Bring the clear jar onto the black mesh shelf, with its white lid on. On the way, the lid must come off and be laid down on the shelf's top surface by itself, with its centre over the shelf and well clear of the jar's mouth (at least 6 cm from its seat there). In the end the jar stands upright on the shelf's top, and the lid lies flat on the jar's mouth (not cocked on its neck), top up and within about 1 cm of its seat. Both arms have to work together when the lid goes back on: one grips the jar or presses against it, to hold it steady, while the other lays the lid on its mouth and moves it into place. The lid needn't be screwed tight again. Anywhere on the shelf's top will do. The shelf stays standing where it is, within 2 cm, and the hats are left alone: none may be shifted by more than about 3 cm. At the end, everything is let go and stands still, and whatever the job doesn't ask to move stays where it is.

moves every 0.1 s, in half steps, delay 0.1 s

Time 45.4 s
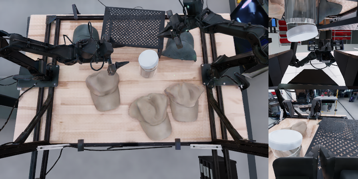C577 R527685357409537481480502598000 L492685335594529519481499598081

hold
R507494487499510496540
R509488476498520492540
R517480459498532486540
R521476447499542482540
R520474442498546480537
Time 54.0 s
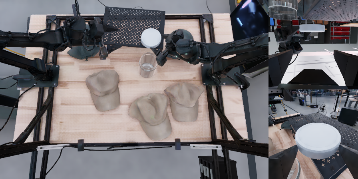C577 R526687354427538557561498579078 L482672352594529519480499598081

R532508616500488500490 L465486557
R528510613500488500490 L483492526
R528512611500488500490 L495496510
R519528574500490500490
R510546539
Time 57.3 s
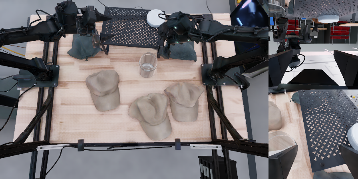C577 R524689351439576524528493596079 L477670361594529519481500598081

R465506442494486475500
R481500472496494489500
R491494490
R497494503
R498494501
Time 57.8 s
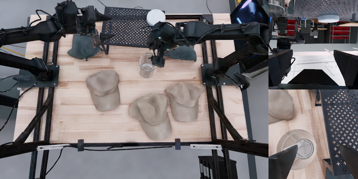C577 R519691341451586516519493598079 L477670361594529519481500598081

R498494501
R497496499
hold
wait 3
R492508500500500500460
R483518499500498500460
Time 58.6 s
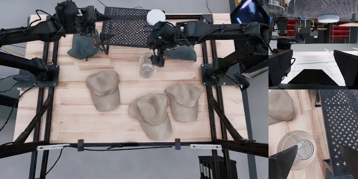C577 R518691341450585516519493598067 L477670361594529519481500598081

R483526499500498500460
R485530500499498498479
R494532500499500498491
R498528501
R500528500
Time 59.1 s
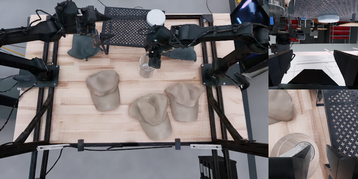C577 R516698341450585516518493598027 L477670361594529519481500598081

R500528500
R502518499500500500473
R502508499500500500473
R500502500499500498485
R500500500500500500491
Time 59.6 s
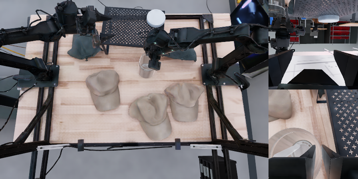C577 R516701341450585516518493598010 L477670361594529519481500598081

R500500500500500500491
R502502499500500500491
hold
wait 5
R500472500
R500444500
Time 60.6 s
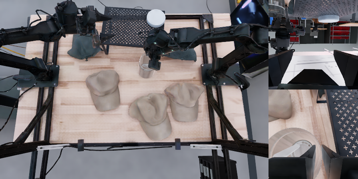C577 R516700341451586516518493598010 L477670361594529519481500598081

R499404496
R500380494
R500366494
R500368494
R498370501
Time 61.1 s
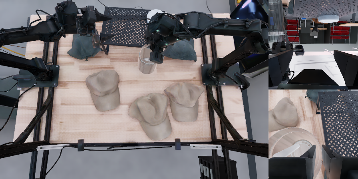C577 R515672340450585515518493598010 L477670361594529519481500598081

R497374511500504500491
R487424554500514500491
R478474593500522500491
R473508611500524500491
R472512607500522500491
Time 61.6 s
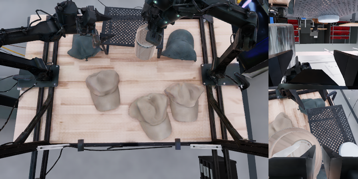C577 R512657353453586521529493595010 L477670361594529519481500598081

R474514606500522500491
R472516607500522500491
R481530575501516502491
R488546543501508502491
R494546514
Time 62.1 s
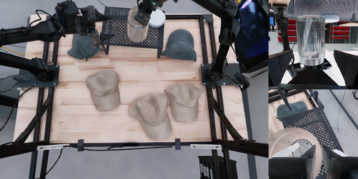C577 R505665376457586528545493589009 L477670361594529519481500598081

R499534504
R500516500
R499506498
R499502498499500498525
R500502500499500498525
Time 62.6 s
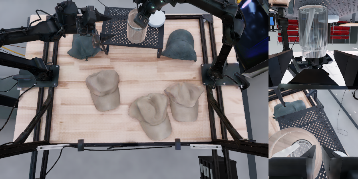C577 R506668377456585529545493589011 L477670361594529519481500598081

R500502500499500498520
hold
hold
hold
hold
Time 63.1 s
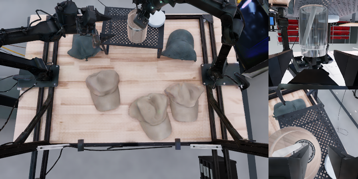C577 R506668376457586528545493589033 L477670361594529519481500598081

R498484501
R500472500
R500452500504500505500
R500438500505500511500
R516438504507500515500
R533444505508502519500
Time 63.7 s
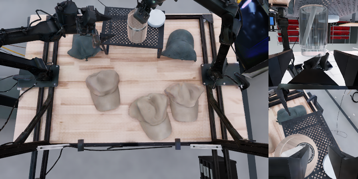C577 R506657377452582531546493589033 L477670361594529519481500598081

R580478509505506524500 L526502504
R619502512505508530500 L552506511
R621546513508506533540 L573508513
R604574512513504536540 L581508517
R569606508515502535533 L565504515
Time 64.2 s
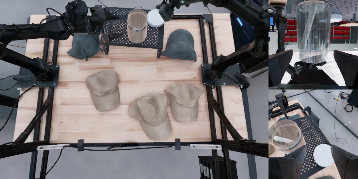C577 R531661380435565539551500586066 L490672364594529519481499598081

R544624507518502532514 L547502511
R531634505520500530505 L533500506
R533632506520500530500 L529500506
R518606505513498521500 L527500506
R506582505505500511500 L527502506
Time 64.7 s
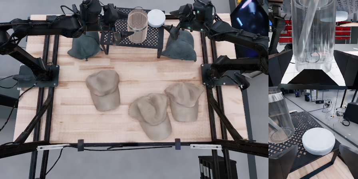C577 R540691381421540547552501586079 L499672365594529519481499598081

R497540503 L516500504
R500514500 L504500501
hold
hold
hold
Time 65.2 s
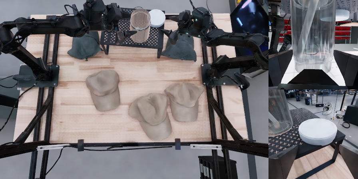C577 R540696382421539548552501585079 L501672366594529519481499598081

R486500510
R472498519
R470498520
R478498515
R483498512
R485498511
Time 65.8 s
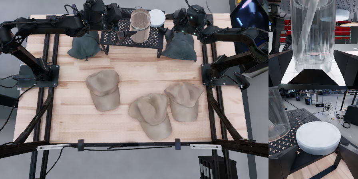C577 R534697385421539547552501586079 L501672366594529519481499598081

R490500507
R495498504
R501500502500500500487
R500498500500500500487
R500500500500500500489
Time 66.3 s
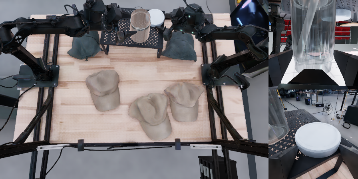C577 R533697386421539548552501585078 L501672366594529519481499598081

R500500500500500500490
R501500502500500500490
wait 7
R500466500
R499434498
R499394498
R499376498
R499364496
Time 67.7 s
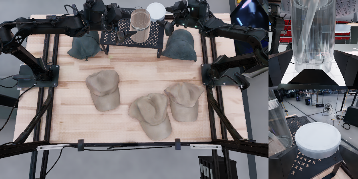C577 R532679386421539547552501586078 L501672366594529519481499598081

R499364498
R499380498
R499398498
R474446470500492500490
R449488443500482500490
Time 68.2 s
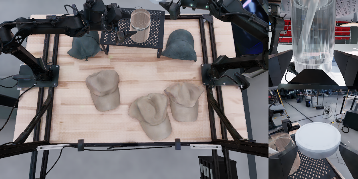C577 R531653386420539547551501586078 L501672366594529519481499598081

R432510421500476500490
R426508416500476500490
R433506420500478500490
R444506434500482500490
R469502466500490500490
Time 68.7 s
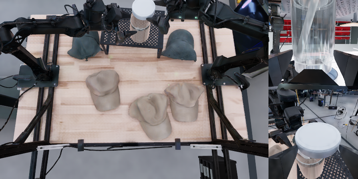C577 R514655365413539529532501595078 L501672366594529519481499598081

R491498490
R501496502
hold
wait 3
R507508502499500496490 L502500499
R511520501496500489490 L504500501
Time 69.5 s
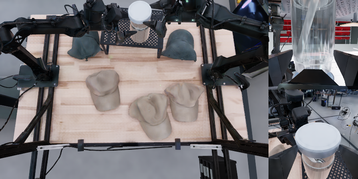C577 R512655364413539528531501595078 L501672366594529519481499598081

R509522501497500490490 L504500501
R504518501
R503516501 L503498501
R502516499
R499514498
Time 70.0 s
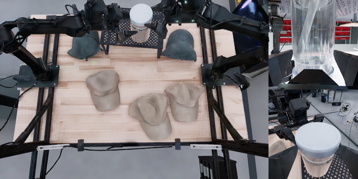C577 R514659364414544527531501595078 L502672366594529519481499598081

R500516500
R502514499
R502510499 L503500501
R499506498502512499490 L504500501
R499504496502524499490 L504498501
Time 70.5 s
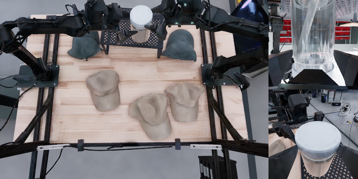C577 R514661364415543530533500594078 L502672366594529519481499598081

R498504492500532500490
R496504493497534499490
R496504495499520498490
R499504498499506498490
R499504498
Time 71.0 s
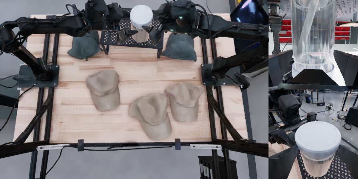C577 R513661363423543548552499585077 L502672367594529519480499598081

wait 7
R500504500 L500500500
R502506499 L502502499
R502510499 L502500499500500500494
R500512500 L502500499500502500494
R499508498500506500490 L503500501498500501495
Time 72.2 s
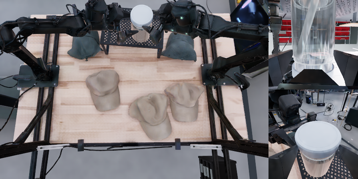C577 R514661363423542548552499585077 L502672367594529519480499598081

R499508496499514498490 L503500501500500500505
R496508495499518498490
R497506497499518498490
R497506497499510498490
R497506499
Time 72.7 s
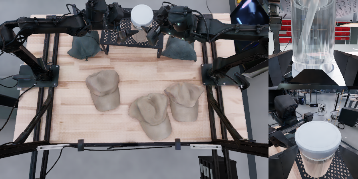C577 R513661363430542557563499578077 L503672367594529519480499598081

R500506500
R499504498
R497506499
R497506499
R499506498
R499506498
R500506500
R498506501
R497506499
R499506498
R499506498
R500506500
R498506501
R500504500
R502504499496498495490
R502504499496498493490
R504504499496500495490
R504506499
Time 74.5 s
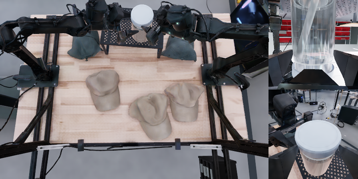C577 R514661363430545556562498579077 L503672367594529519480499598081

R502506499
R503510501
R503512501
R500514500502500499490
R500516500
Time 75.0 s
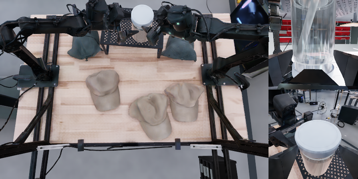C577 R514661363430544556562499579077 L503672366594529519481499598080

R501514502
R501512502
R502510499
R502512499
R500512500
R501512502
R500512500
R500512500
R502512499
R502512499
R501512502
R500512500
R500512500
R500512500
R500512500
R503512501
R500506500 L500500500500500500514
R498502501
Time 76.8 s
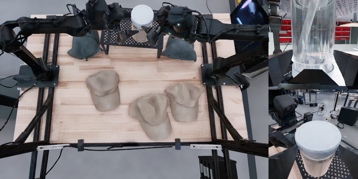C577 R514662363429542557562499578077 L503672366594529519481499598080

R498502501499500498514
R500506500
R500506500
hold
hold
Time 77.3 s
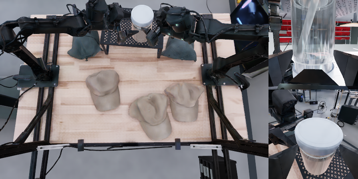C577 R514663362430545556562498579080 L503672367594529519481499598081

hold
hold
hold
R506500494
R514500490
R528492477
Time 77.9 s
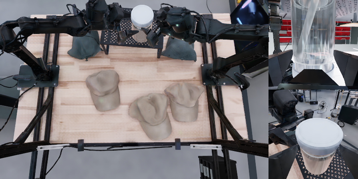C577 R514663361430545555561498579080 L503672367594529519481499598081

R541482471
R548472466
R548472464
R527480479
R509492495
